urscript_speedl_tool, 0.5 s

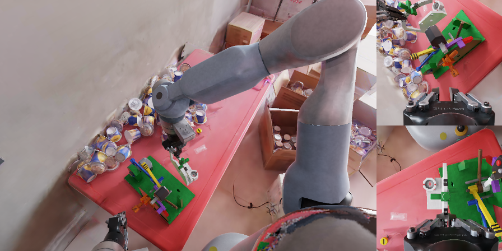R -41 701 389, 1 100 -1, -84 0 -54, 8. L -188 663 166, -11 76 63, 13 64 -75, 21. Camera 906, 0 80 60, 100 0 0

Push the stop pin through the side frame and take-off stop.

speedl(in_tool([-0.002, 0.094, 0.096, 0.02, -0.02, -0.47]), a=5) # right
rq_move(255) # right
speedl(in_tool([-0.032, 0.012, 0.000, 0.00, 0.00, -0.01]), a=5) # left
rq_move(202) # left
